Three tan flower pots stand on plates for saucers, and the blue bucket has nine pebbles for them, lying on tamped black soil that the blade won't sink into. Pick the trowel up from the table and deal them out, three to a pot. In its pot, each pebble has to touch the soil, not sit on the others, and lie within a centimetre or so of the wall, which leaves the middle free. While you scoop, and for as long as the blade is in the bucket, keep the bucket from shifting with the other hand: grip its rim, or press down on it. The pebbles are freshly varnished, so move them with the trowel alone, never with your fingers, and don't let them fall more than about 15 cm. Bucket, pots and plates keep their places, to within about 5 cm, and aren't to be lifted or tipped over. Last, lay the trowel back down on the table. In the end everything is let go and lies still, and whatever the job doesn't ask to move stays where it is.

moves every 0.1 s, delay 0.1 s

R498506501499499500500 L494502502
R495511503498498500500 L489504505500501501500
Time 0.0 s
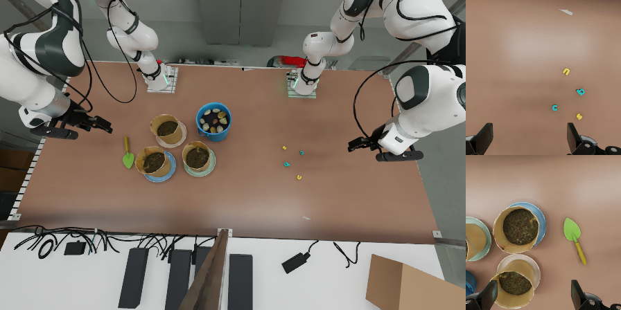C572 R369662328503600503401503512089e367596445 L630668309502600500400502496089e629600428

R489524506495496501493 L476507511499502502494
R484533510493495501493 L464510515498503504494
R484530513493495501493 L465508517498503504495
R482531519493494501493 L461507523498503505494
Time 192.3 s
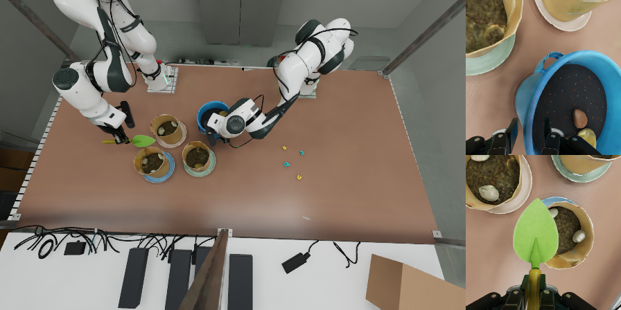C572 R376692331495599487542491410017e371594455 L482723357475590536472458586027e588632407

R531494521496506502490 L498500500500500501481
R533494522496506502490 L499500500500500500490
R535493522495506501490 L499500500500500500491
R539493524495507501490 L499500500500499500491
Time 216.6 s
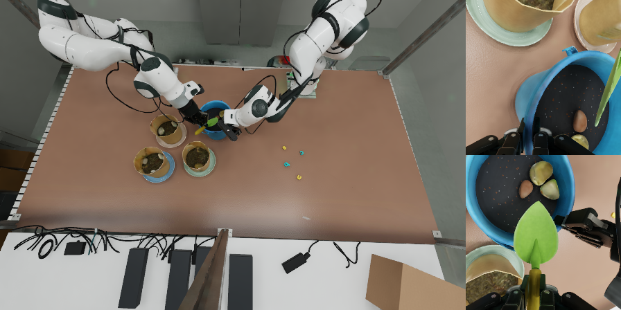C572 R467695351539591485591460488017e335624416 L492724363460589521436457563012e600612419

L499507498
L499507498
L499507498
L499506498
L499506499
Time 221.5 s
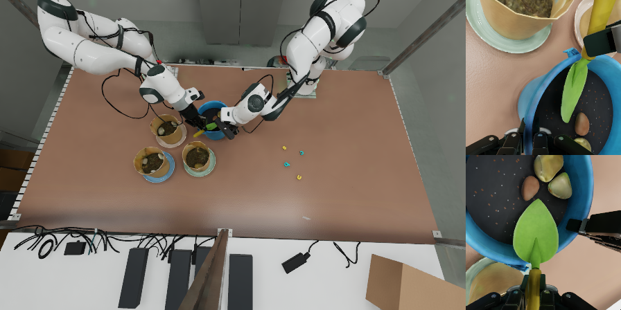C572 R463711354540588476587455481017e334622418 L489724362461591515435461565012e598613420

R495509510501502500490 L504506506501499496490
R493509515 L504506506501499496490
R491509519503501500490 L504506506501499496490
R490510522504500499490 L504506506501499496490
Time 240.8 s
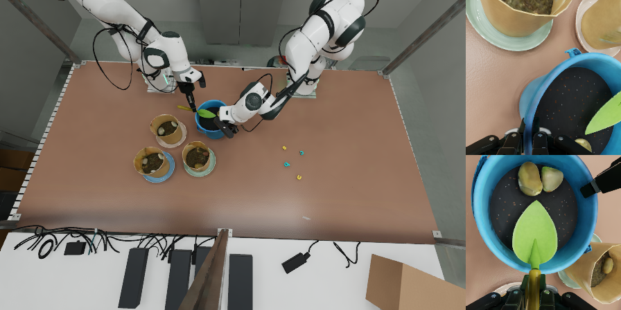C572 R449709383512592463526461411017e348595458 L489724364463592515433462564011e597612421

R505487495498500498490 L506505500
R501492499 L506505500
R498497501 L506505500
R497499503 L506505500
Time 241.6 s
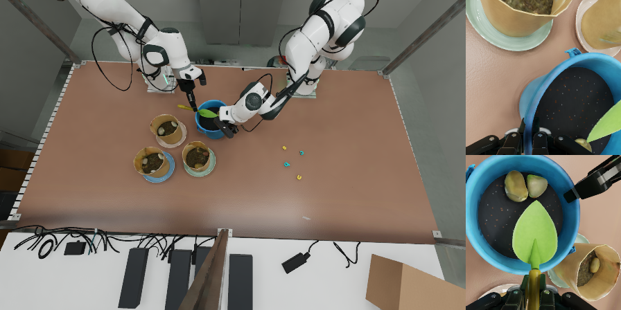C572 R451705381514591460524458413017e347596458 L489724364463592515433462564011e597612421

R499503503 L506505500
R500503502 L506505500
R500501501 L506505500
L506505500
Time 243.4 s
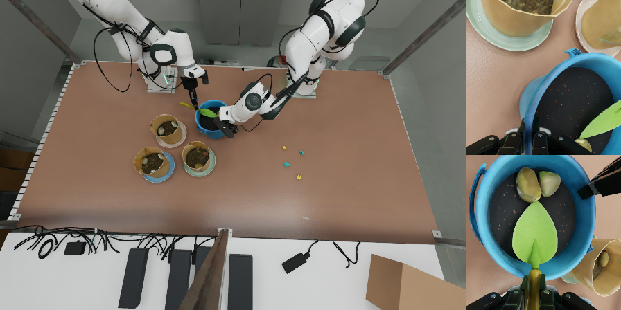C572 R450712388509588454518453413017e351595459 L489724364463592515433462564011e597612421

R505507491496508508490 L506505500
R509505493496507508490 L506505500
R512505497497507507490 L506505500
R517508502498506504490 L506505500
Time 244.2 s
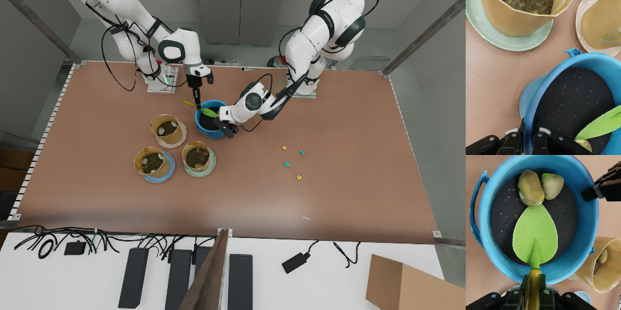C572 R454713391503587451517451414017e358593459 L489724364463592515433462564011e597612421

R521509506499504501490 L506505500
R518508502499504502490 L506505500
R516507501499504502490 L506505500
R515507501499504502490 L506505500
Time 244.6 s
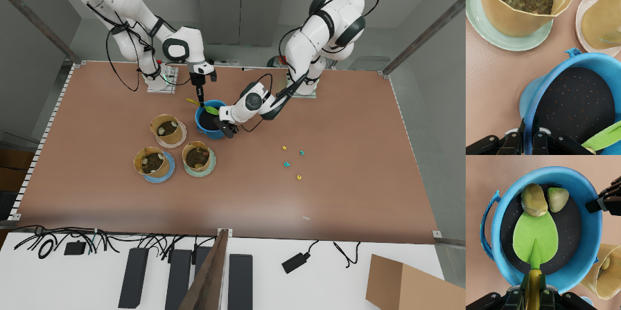C572 R458713394504587451516451415017e360593458 L489724364463592515433462564011e597612421

R516508502499504502490 L506505500
R516508503500505502490 L506505500
R514508502500505502490 L506505500
R514507502499504502490 L506505500
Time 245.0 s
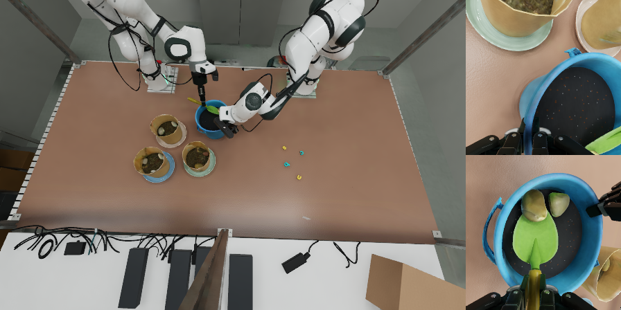C572 R460713395503587451516451414017e362593458 L489724364463592515433462564011e597612421

R515507502499504502490 L506505500
R513507501499504501490 L506505500
R512508500499504501490 L506505500
R510508499499504501490 L506505500
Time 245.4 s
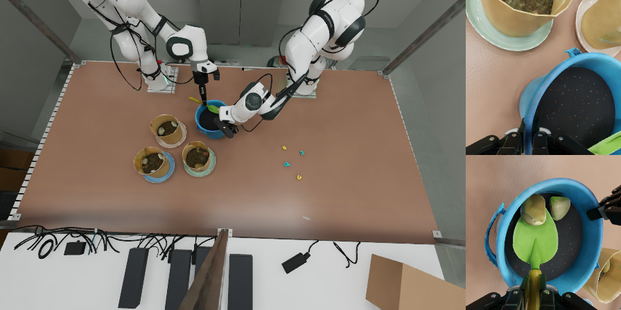C572 R461713396503587451516451414017e363593459 L489724364463592515433462564011e597612421

R510508499500504501490 L506505500
R510508499500504501490 L506505500
R510508499500504501490 L506505500
R509507498499503502490 L506505500
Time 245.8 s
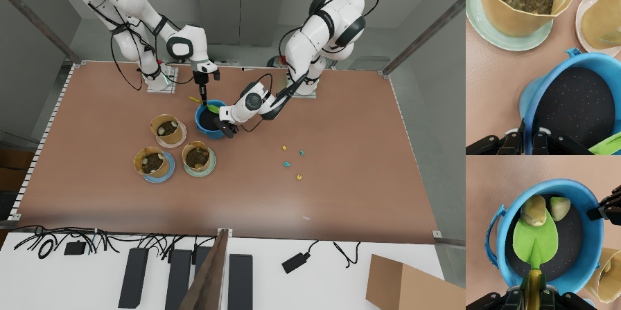C572 R462713396503587451515451414017e364593459 L489724364463592515433462564011e597612421

R507507498499502502490 L506505500
R503507498 L506505500
R499506498 L506505500
R497505500 L506505501
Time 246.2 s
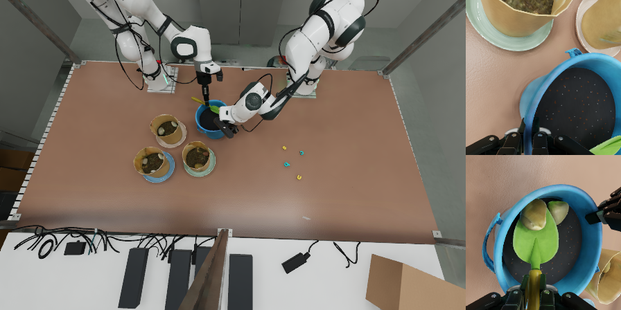C572 R465714395501587450513450414017e369593460 L489724364463592515433463565011e597612421

R497503501 L505505501
R497503501 L505505501
R497503501 L505505501
R497503501503501500490 L505505501
R496502501505502499490 L505505501
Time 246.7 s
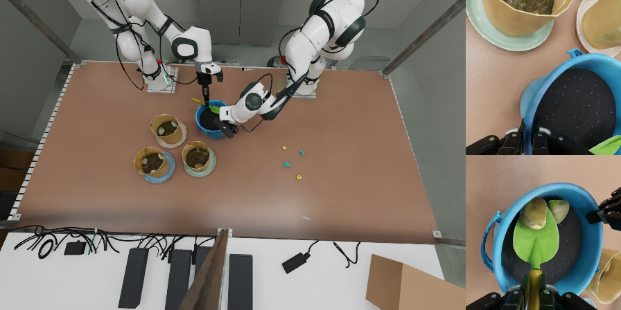C572 R465714395500587450513450414017e370593460 L489724364463592515433463565011e597612421

R496502501509504498490 L505505501
R496502500512504498490 L505505501
R495501499514504497490 L505505501
R495500499515505497490 L505505501
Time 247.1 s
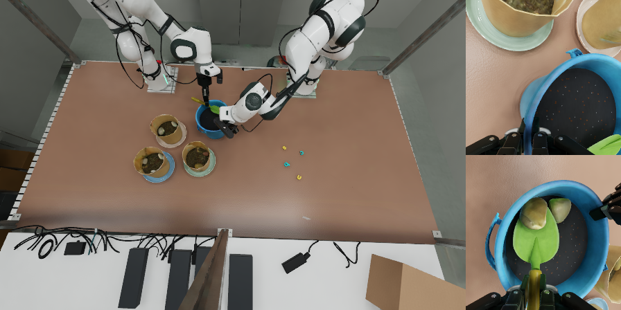C572 R464715396500591458506458410017e370593459 L489724364463592515433463565011e597612421

R495500499515505497490 L505505501
R495499499515505497490 L505505501
R495498499515505497490 L505505501
R496498499515506497490 L505505501
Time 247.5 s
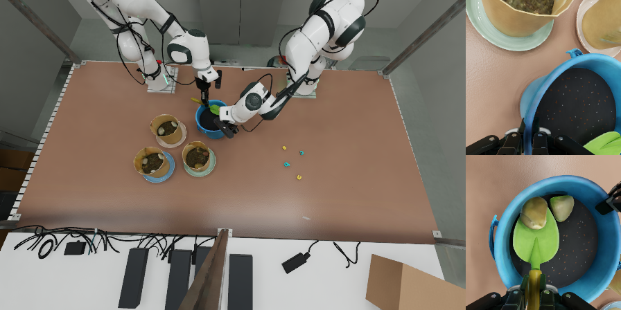C572 R464715396502596472498472404017e369593458 L489724364463592515433463565011e597612421

R496497499515506497490 L505505501
R496496498515506498490 L505505501
R496496498515505498490 L505505501
R496496498515505498490e499502491 L505505501
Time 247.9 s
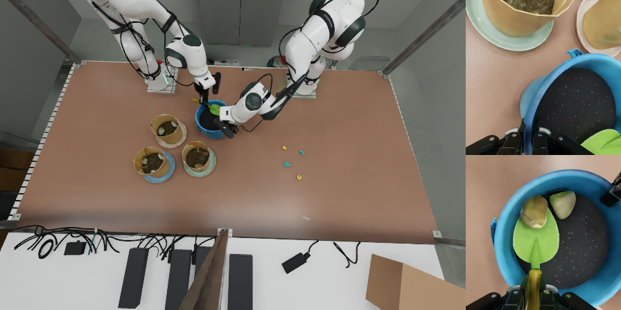C572 R463716396505599488488488401017e369593457 L489724364463592515433463564011e597612421

R496496499514504497490e498502491 L505505501
R495496500514504497490 L505505501
R494497501510502495490 L505505501
R493499501505500493490 L505505501
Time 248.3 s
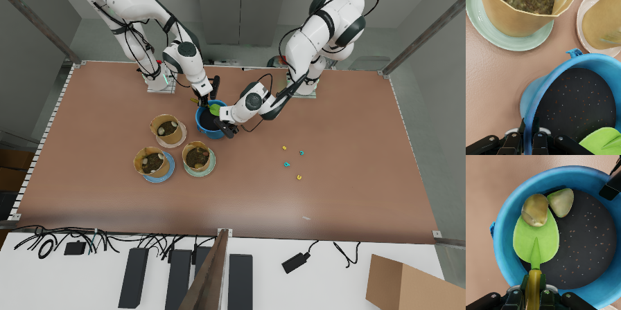C572 R463715396509600500481502402017e370594455 L489724364463592515433463564011e597612421

R492501503502498491490 L505505501
R493502507501497488490 L505505501
R490502511501496486490 L505505501
R488500513500496485490 L505505501
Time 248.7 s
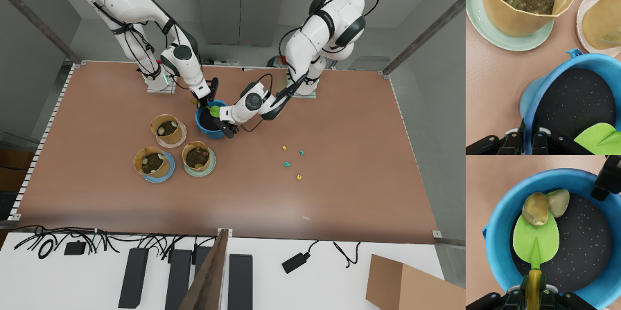C572 R463716393514599499480502402017e368594454 L489724364463592515433463564011e597612421

R488498514500496484490 L505505501
R489496515499495484490 L505505501
R491494516498495484490 L505505501
R492492516497494484490 L505505501
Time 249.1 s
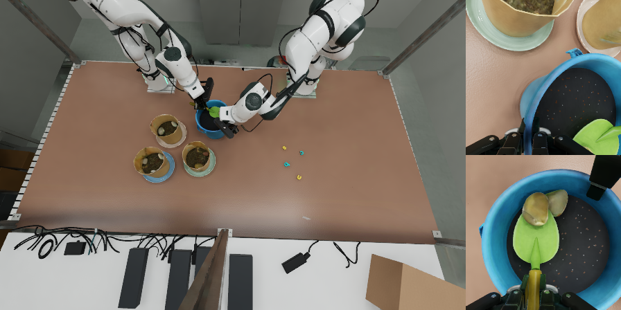C572 R462718393525597496480501402017e362594453 L489724364463592515433463564011e597612421

R490486515497494485490e441512495 L505505501
R488481514497494486490 L505505501
R487476513498495488490 L505505501
R488472512499496489490 L505505501
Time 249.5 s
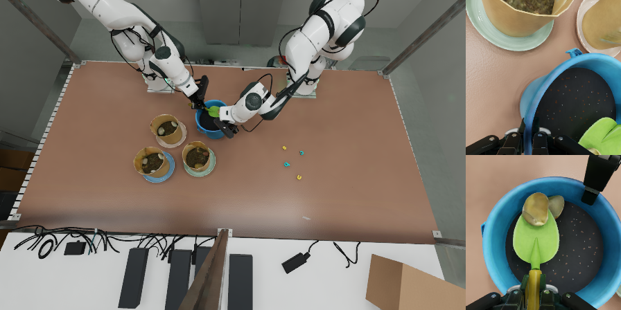C572 R460717392534593491482497402017e354595453 L489724364463592515433463564011e597612421

R491476513500496491490 L505505501
R494482515500496493490 L505505501
R496489516501496495490 L505505501
R497493517501496496490 L505505501
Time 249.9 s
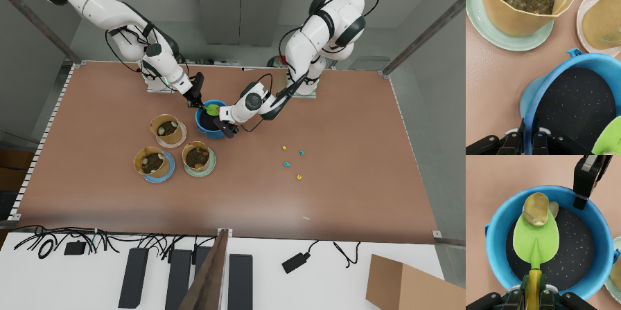C572 R458712391540591490482497402017e346597453 L489724364463592515433463564011e597612421

R497494516501496497490 L505505501
R497494515501496497490 L505505501
R497493513501497497490 L505505501
R498492509501498496490 L505505501
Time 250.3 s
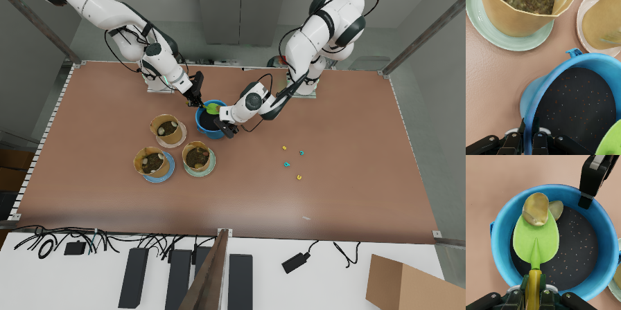C572 R458712393540591491484497401017e345597453 L489724364463592515433463564011e597612421

R499491505501499497490 L505505501
R500493502 L505505501
R501495500 L505505501
R501499499 L505505501
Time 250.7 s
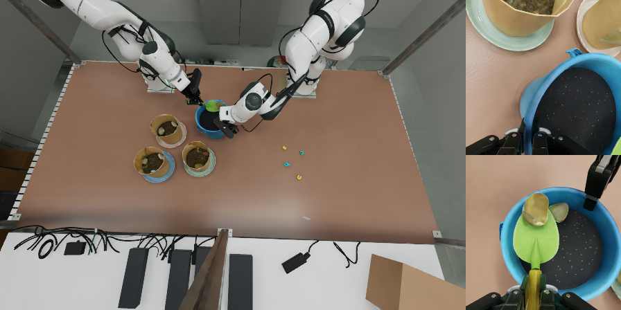C572 R457710395543590492485499401017e340599454 L489724364463592515433463564011e597612421

R501502498 L505505501
R500503498 L505505501
R500503498 L505505501
R501503498 L505505501
R501503498 L505505501
R501503498 L505505501
R500503498 L505505501
R500503498 L505505501
R500503497 L505505501
R501502497 L505505501
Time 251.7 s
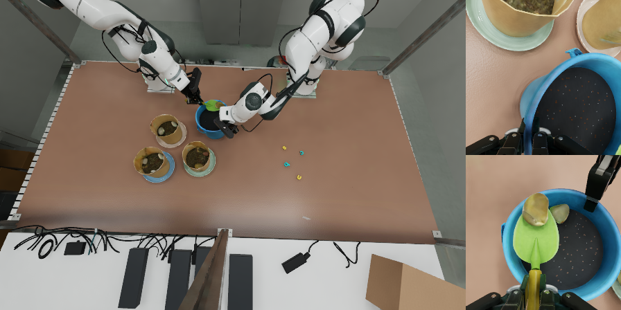C572 R457710396543590493485499401017e339599454 L489724364463592515433463564011e597612421

R501501497 L505505501
R502500497 L505505501
R502498497 L505505501
R502497497 L505505501
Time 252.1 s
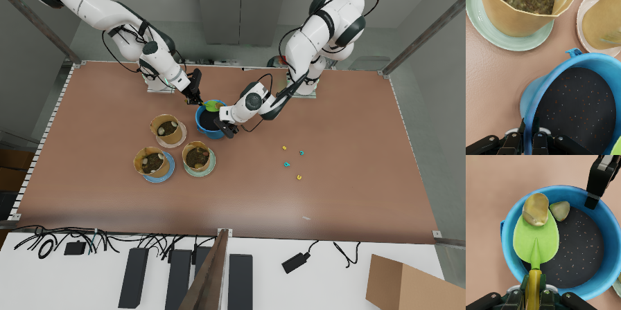C572 R457711396542590493485499401017e340599454 L489724364463592515433463564011e597612421

R502497498 L505505501
R502498498 L505505501
L505505501
L505505501
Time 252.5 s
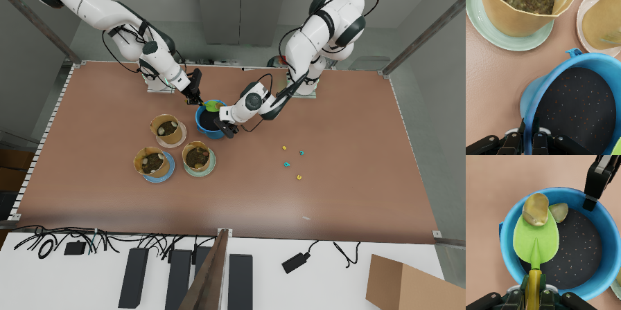C572 R457710395543590492485498401017e340599454 L489724364463592515433463564011e597612421

L505505501
L505505501
R495499500 L505505501
R489497499500502501490 L505505501
R475494496500504502490 L505505501
R460490494500506503490 L505505501
R461491497500505502490 L505505501
R457488501501506501490 L505505501
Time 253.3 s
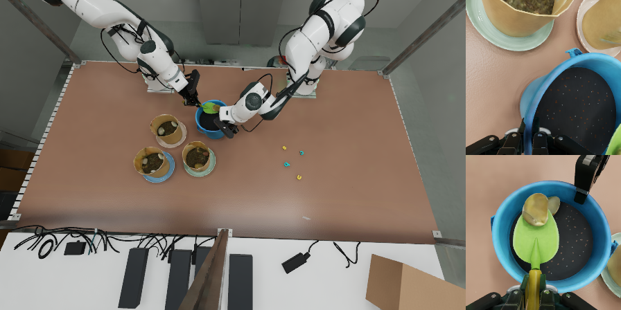C572 R452710392539591489482496402017e339599457 L489724364463592515433463564011e597612421

R455486506502506500490 L505505501
R451485508502507500490 L505505501
R448485507502507500490 L505505501
R447485507502507500490e440532536 L505505501
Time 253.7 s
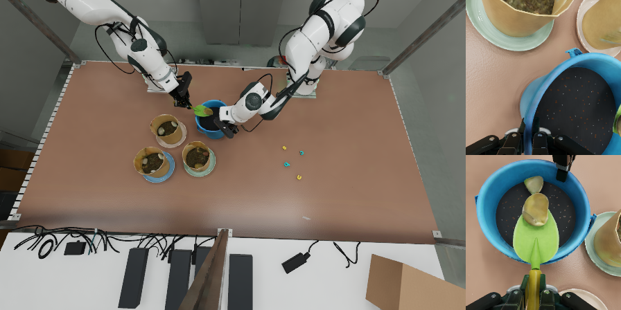C572 R440708388534593487477495403017e333600463 L489724364463592515433463564011e597612421

R448486507501507500490e443533535 L505505501
R449487508501507500490 L505505501
R450489508501508499490 L505505501
R451491507501507500490 L505505501
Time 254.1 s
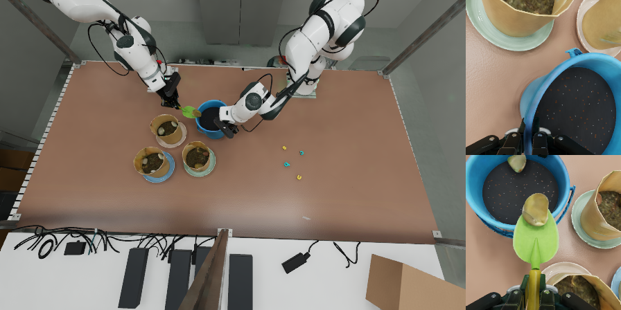C572 R425706386529595485471494405017e323605471 L489724364463592515433463564011e597612421

R451492506501507500490 L505505501
R451492505501507501490e465533537 L505505501
R453493505500506501490e467533535 L505505501
R452494504500506501490 L505505501
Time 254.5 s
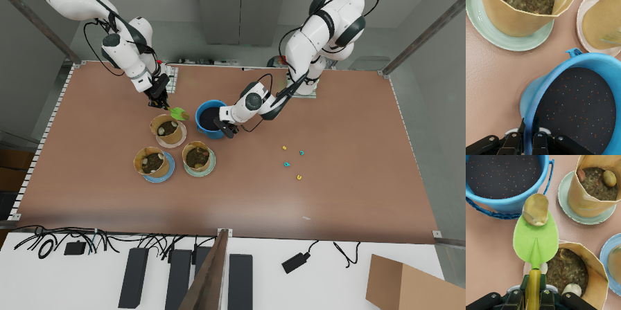C572 R411704384524596484464494407017e317610480 L489724364463592515433463564011e597612421

R452496503500507500490 L505505501
R458497504500506500490 L505505501
R462502504500505500490 L505505501
R467505505500503500490e481524522 L505505501
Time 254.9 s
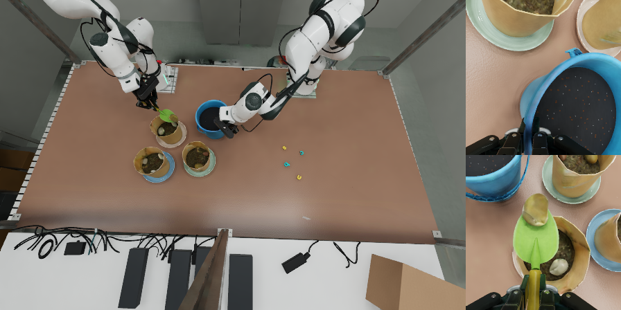C572 R397704382520596483457493410017e314613486 L489724364463592515433463564011e597612421

R472507506500502500490e482523518 L505505501
R480506508 L505505501
R485505509500500498490 L505505501
R488505509500500498490 L505505501
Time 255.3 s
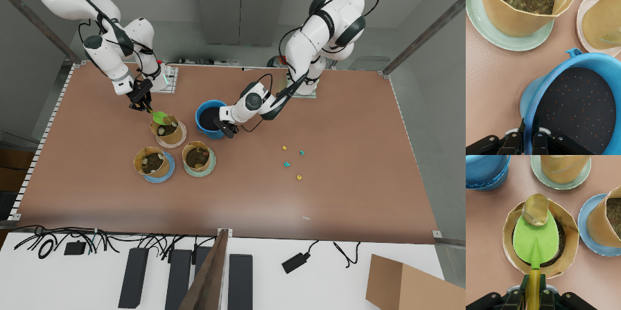C572 R389706380517597482453492412017e313615489 L489724364463592515433463564011e597612421

R489506509 L505505501
R490506509500500499490 L505505501
R491507509 L505505501
R493505510e486518511 L505505501
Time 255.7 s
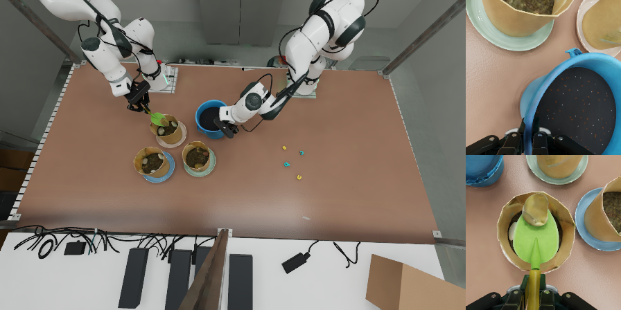C572 R386707380516597483452492413017e313615490 L489724364463592515433463564011e597612421

R493506510e485518511 L505505501
R493506510 L505505501
R496505510 L505505501
R498503511 L505505501
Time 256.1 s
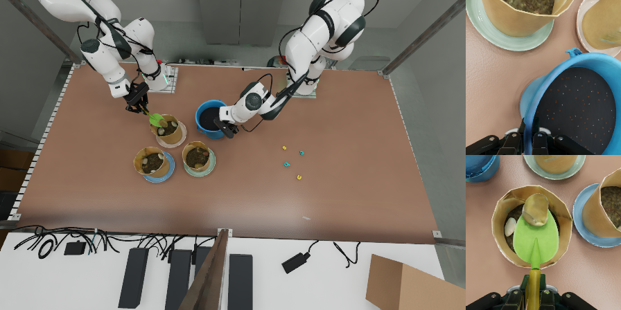C572 R383709379515597483451492413017e312616490 L489724364463592515433463564011e597612421

R500502511 L505505501
R501501511 L505505501
R502500511 L505505501
R502500511 L505505501
R502500511 L505505501
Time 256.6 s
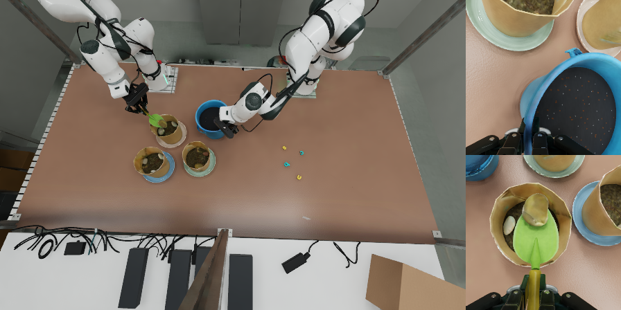C572 R382710379515597483451492413017e312616490 L489724364463592515433463564011e597612421

R502499510 L505505501
R502497508499500497490 L505505501
R502496504 L505505501
R501496501 L505505501
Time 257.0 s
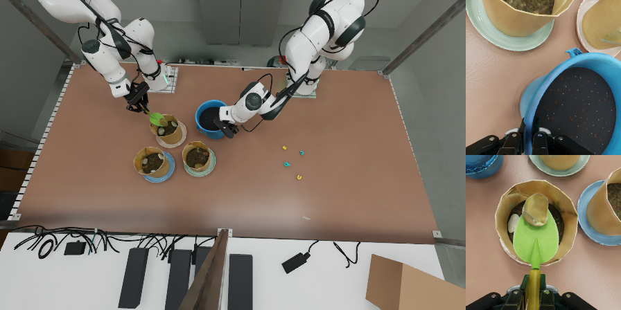C572 R383710382516597483452493412017e310618492 L489724364463592515433463564011e597612421

R501497500 L505505501
L505505501
L505505501
R500502498 L505505501
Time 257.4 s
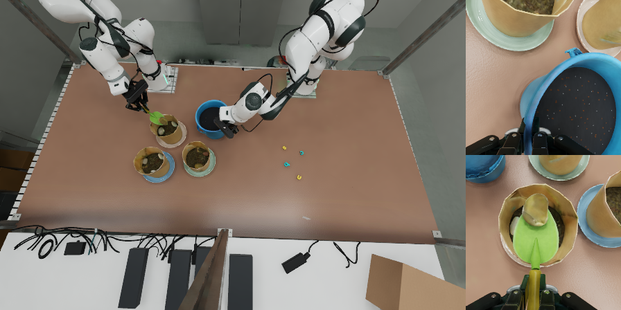C572 R383709382518597482452493412017e309621494 L489724364463592515433463564011e597612421

R500502498 L505505501
R500502498 L505505501
R500502498 L505505501
R500502498 L505505501
R500502498 L505505501
R500502498 L505505501
R500502498 L505505501
R500501498 L505505501
R500500498 L505505501
R500499498 L505505501
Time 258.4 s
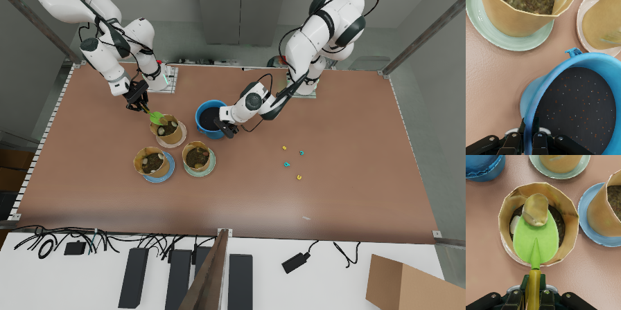C572 R383710383517597483452493413017e309620493 L489724364463592515433463564011e597612421

R500498497 L505505501
R500497497 L505505501
R500497497 L505505501
R500498498 L505505501
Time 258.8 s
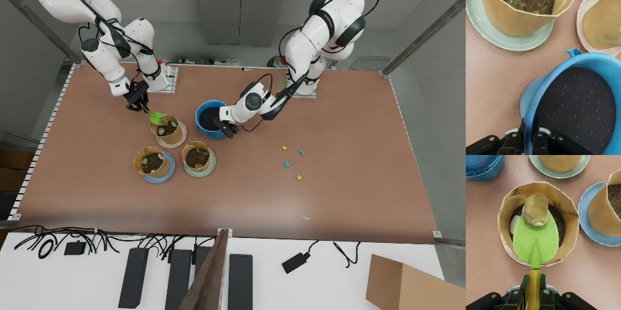C572 R383710382517597483452493413017e309620493 L489724364463592515433463564011e597612421

L505505501
L505505501
L505505501
L505505501
R501501499 L505505501
R502503499500500501490 L505505501
R504506497501500502490 L505505501
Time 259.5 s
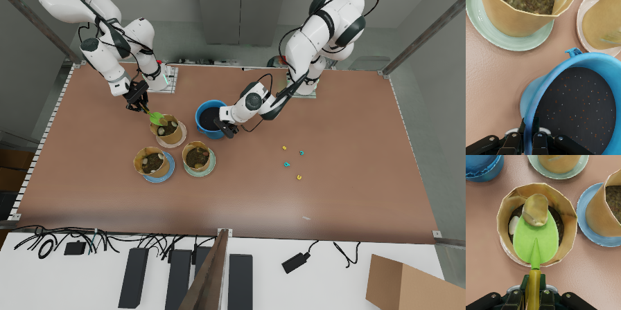C572 R383710382517597482452492413017e309620492 L489724364463592515433463564011e597612421

R507510496502500503490 L505505501
R509514494502500504490 L505505501
R510517492503500505490 L505505501
R510519490503500506490e514480462 L505505501
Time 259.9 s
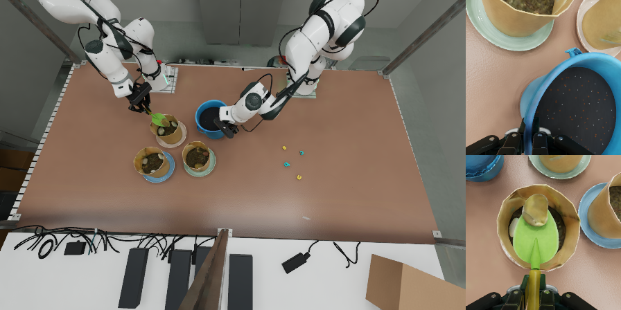C572 R386712381515597483452492413017e311616488 L489724364463592515433463564011e597612421

R508520489504500506490e515480460 L505505501
R507517489505501506490 L505505501
R506515490506501506490 L505505501
R505512491507502507490 L505505501
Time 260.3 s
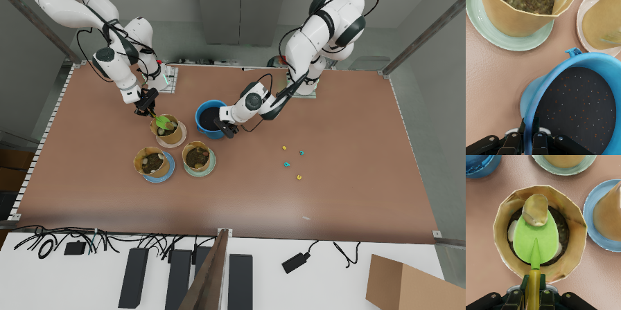C572 R389716379510599487453493412017e316611478 L489724364463592515433463564011e597612421

R504510493509503507490 L505505501
R504509496511504507490 L505505501
R503509497513505507490 L505505501
R502508498513505507490 L505505501
